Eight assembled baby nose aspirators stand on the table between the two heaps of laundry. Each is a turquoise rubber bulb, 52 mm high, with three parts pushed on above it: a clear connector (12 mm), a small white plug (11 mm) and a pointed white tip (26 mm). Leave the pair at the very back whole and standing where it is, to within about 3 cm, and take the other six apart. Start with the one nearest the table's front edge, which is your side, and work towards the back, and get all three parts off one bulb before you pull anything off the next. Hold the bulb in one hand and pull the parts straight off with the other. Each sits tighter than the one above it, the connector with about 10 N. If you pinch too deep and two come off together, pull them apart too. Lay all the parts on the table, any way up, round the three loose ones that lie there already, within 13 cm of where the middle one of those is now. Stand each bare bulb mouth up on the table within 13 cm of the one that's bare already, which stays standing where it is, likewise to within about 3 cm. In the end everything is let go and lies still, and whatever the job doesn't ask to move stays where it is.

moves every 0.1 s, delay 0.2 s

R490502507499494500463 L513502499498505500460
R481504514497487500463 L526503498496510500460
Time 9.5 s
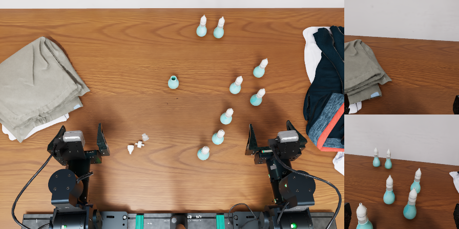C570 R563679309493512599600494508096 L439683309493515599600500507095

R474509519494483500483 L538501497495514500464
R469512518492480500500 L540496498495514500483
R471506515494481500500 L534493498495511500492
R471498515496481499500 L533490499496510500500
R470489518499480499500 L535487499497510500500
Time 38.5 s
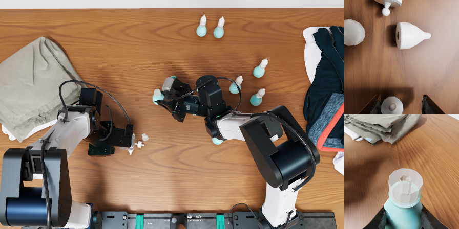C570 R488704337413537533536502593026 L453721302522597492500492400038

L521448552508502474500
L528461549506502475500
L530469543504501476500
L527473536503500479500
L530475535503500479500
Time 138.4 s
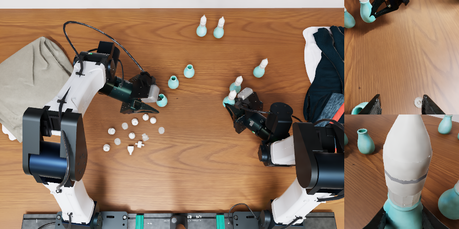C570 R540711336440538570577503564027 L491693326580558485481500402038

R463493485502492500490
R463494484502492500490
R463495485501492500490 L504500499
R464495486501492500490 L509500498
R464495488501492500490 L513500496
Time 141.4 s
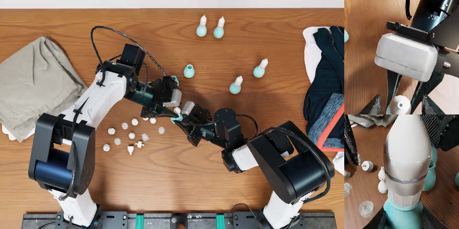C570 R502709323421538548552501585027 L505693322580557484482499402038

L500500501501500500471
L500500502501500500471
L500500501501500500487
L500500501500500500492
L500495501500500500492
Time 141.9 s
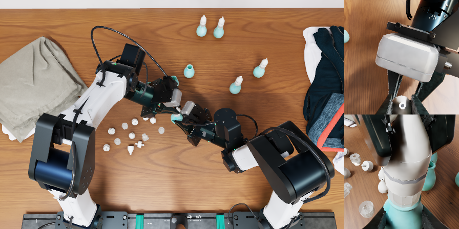C570 R502709323421538548553501585027 L506693323580557484482499402018

L499490501500500500492
L499485502
L499479503
L498474506
L498471507503500498490
L493476504504500497490
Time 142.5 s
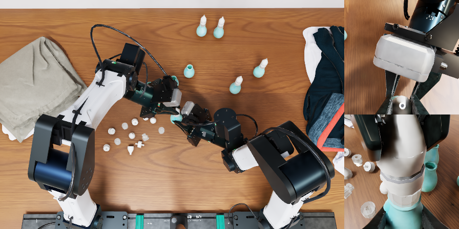C570 R502709323420537547551501586027 L505691322579559483482496402018

L489483501505500498490
L487498490504500499490
L486511480503500500490
L489515480
L491520479501500502490
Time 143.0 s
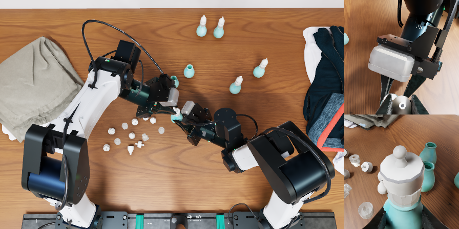C570 R502709324421538549553501585027 L502687317579559484482498402018

L492523477502500502490
L492526472501500503490
L493528472500500503490
L495530471499500504490
L496530471499499504490
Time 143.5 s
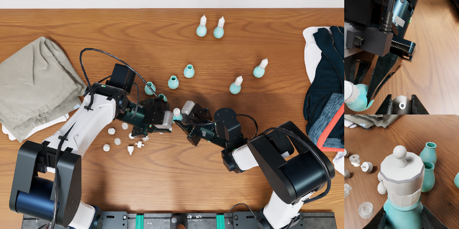C570 R502709324421538549553501585027 L499697307578561486481502402018

L496532471498499504490
L496532472498499504490
L496532473497499504490
L497522482497499504490
L497519487497499504490
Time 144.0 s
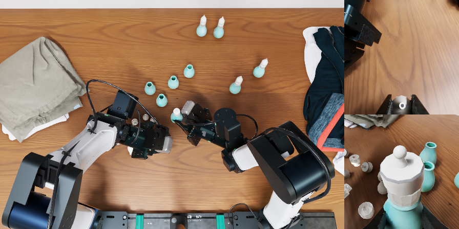C570 R502709324421538549553501585027 L498709295576564487480503402018

L498518492499499503490
L498520491498499503490
L498519491497499503490
L498518492497499502490
L497515493496499502490
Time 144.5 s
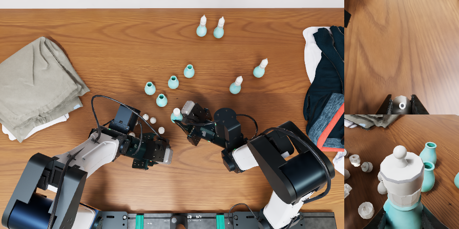C570 R502709324421538549553501585027 L498715291575565488481504402018

L497515494495499503490
L498515496496499502490
L498516496496499502490
L498517495496500502490
L498516496496500502490
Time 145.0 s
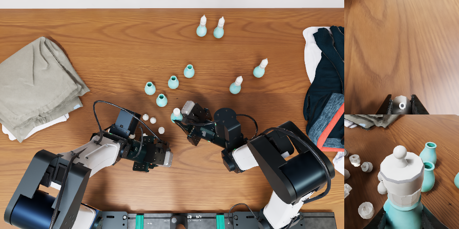C570 R502709324421538549553501585027 L498719290575566489482504402018

L498513496496500502490
L498510496496500502490
L498508497497500502490
L498508497497500502490
L498508497497500502490
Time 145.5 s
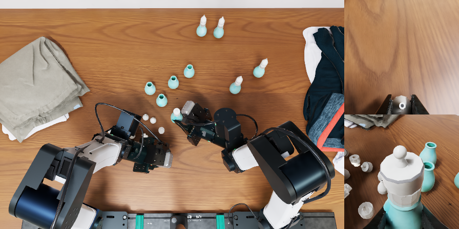C570 R502709324421538549553501585027 L498721290574566488482503402018

L498507497497500502490
L499505497
L500503499
L500502499
hold
hold
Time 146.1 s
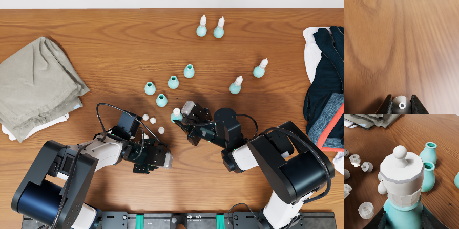C570 R502709324421538548553501585027 L497723289573567486481500402018

hold
L500500500500500500521
L500500501500500500521
L500500500500500500514
hold
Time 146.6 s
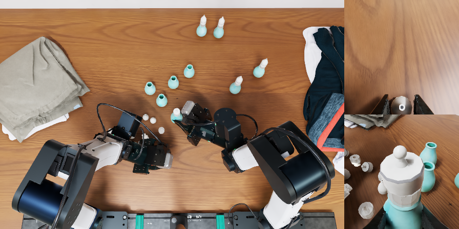C570 R502709324421538548552501585027 L497723289573567486482500402038

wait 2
L497488501
L494477502500500499500
L493464519503500496500
L496454541509500493500
L498451557510501490500
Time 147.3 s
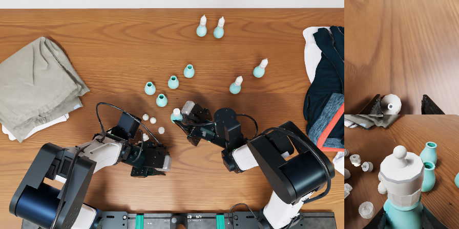C570 R502709323421538548552501585027 L495720286571568481482491402038

L499451563510502489500
L501459560509503490500
L502467552508503491500
L503470546507503492500
L502478532506502493500
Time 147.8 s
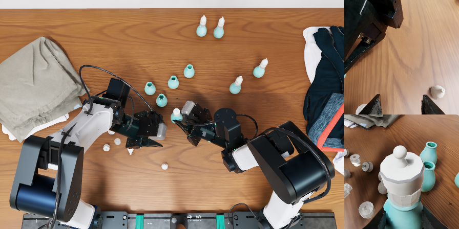C570 R502709323421538548552501585027 L494705307576564485483497402038

L505479532506501493500
L506479530504500494500
L507479532503500494500
L512482523503500495500
L515487514502500495500
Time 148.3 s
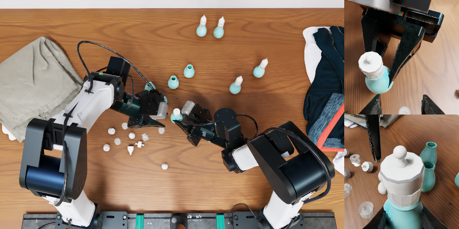C570 R502709323421538548552501585027 L496698319578561486481501402038

L515489509501499496500
L515490507501500496500
L513490506500499496500
L512491505500499497500
L512491504500499497500
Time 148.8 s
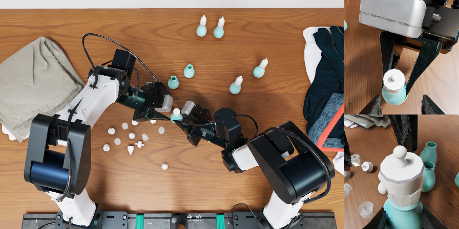C570 R502709323421538548552501585027 L500697322579559487481503402038

L512492503
L512492502
L510493501
L506493501
L503493501
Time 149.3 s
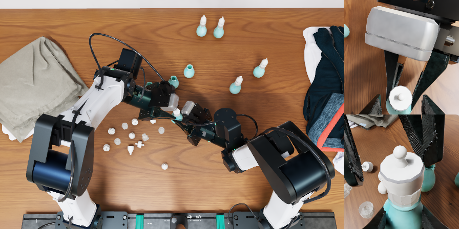C570 R502709323421538548552501585027 L504697322580559487482504402038

L502493501
L502493501
L502493501
L502494501
L502494501
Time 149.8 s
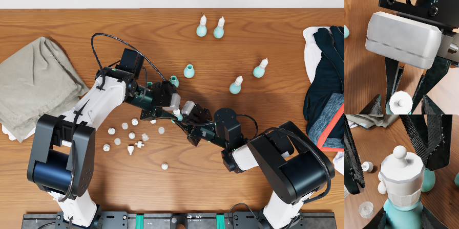C570 R502709323421538548552501585027 L505696322580558487482502402038

L501495501
L501495502
L501496502
L500496502
L500496502
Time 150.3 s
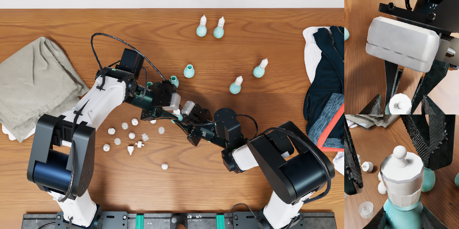C570 R502709323421538548552501585027 L505696322581557487482502402038

L500497502
L500497502
L500497501
L500498501
hold
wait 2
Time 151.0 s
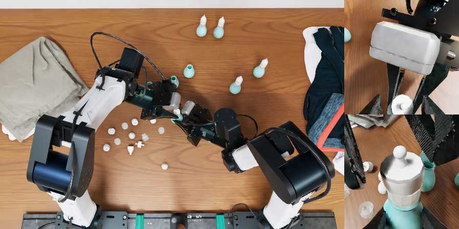C570 R502709323421538548552501585027 L505695322581557487482503402038

hold
L500500500500500500472
L500500501500500500472
L500500501500500500486
L500500501500500500491
L499494501500500500492
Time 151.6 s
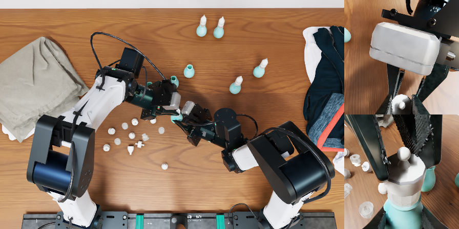C570 R502709323421538548552501585027 L505695322581557487482503402019

L498489501500500500492
L498483502
L498478502
R501503501 L498474502503501498490
R502504501 L498472502504501498490
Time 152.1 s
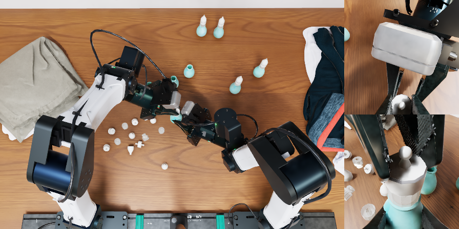C570 R501708323420536547551501586027 L505693322580558486482500402019

R501502501 L496477502503501498490
L493485501
L485492500500500502490
L478496499501499505490
L469505493503500510490
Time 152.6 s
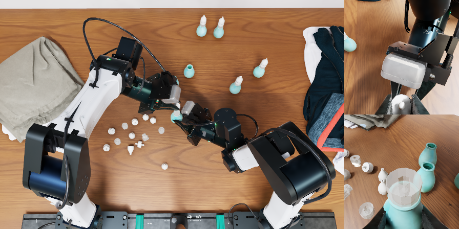C570 R502709324421537549553501585027 L504683322581557486481502402019

L463514488505500514490
L466519488505501514490
L464528481502501516490
L462535477499500518490
L459537474499500519490
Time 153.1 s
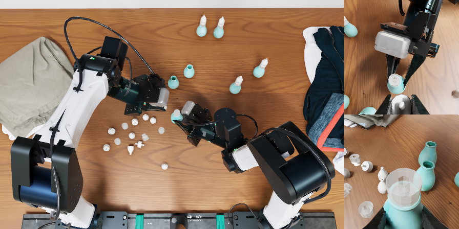C570 R502709323421538548553501585027 L494683320574567491481507402019

L458537474499500519490
L458538473499500520490
L459539474499500520490
L460539473499500520490
L459540474500500520490
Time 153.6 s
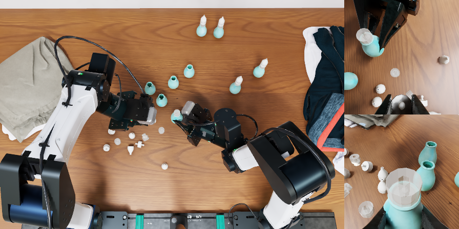C570 R502709323421538549553501585027 L480694311559581493482505402019

L460539474499500520490
L460540473498500520490
L460541473498500520490
L462541473498500519490
L471531478497500515490
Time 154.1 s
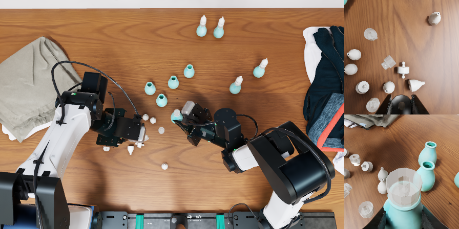C570 R502709323421538549553501585027 L468705304541591497482505402019

L475529480497500514490
L479528483497500513490
L480529481496500512490
L482526481495500511490
L484524481495500510490
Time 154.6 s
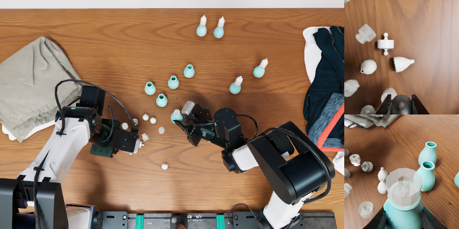C570 R502709323421538549553501585027 L461713301528596500481505402019

L487519483495500508490
L489518484495500506490
L491519486495499505490
L492520485495499505490
L492522484494499505490
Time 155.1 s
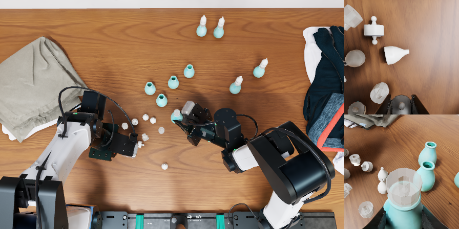C570 R502709323421538549553501585027 L458717300522597502481506402019

L493523483493500505490
L493520482492500505490
L494518481492499505490
L494516482493499504490
L494515482492499504490
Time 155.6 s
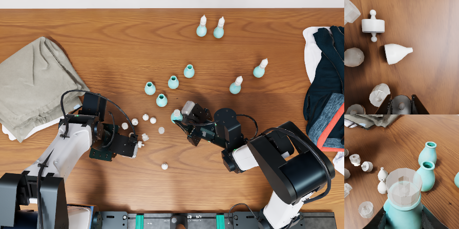C570 R502709323421538549553501585027 L457719301521598503481507402019

L494514483493499504490
L494514483493499504490
L495512486494500503490
L497507492496500502490
L499503496
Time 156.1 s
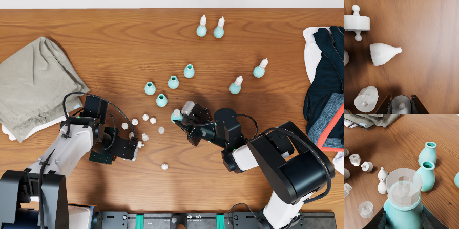C570 R502709323421538549553501585027 L456722297518598498481501402019

L500501498
hold
hold
hold
L500500500500500500521
L500500500500500500521
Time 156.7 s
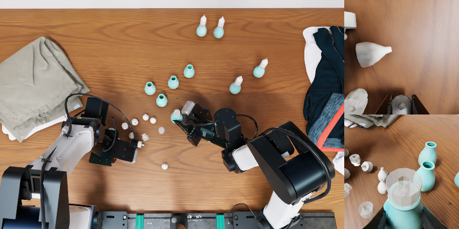C570 R502709323421538549553501585027 L456723297517598497481500402019

L500500500500500500514
hold
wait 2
L498489500500500497500
L495478501499500495500
L505467513500500489500
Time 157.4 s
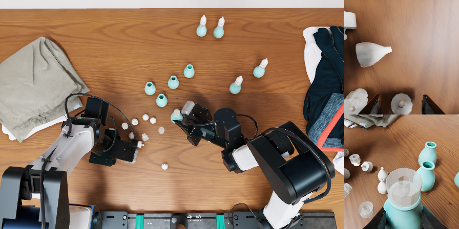C570 R502709323421538549553501585027 L456723296517598496481499402038

L515459533505501484500
L527461541506501480500
L533468538503501478500
L534474532501501479500
L537475532501501479500
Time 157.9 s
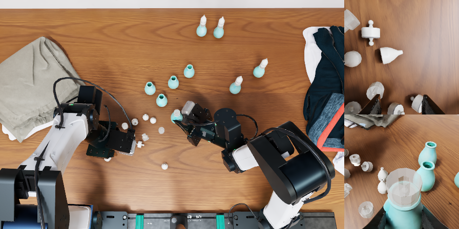C570 R502709323421538549553501585027 L460713301531595491482497402038

L539475532501501478500
L540476531501500478500
L541477529500500478500
L543476529499499478500
L542477528499499478500
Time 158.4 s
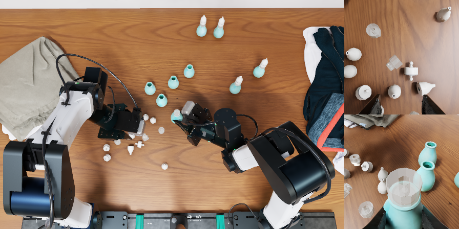C570 R502709323421538549553501585027 L473707312551585489480499402038

L544477527499499478500
L545477527499499477500
L544477526499499478500
L541479520499498480500
L536481514499498482500
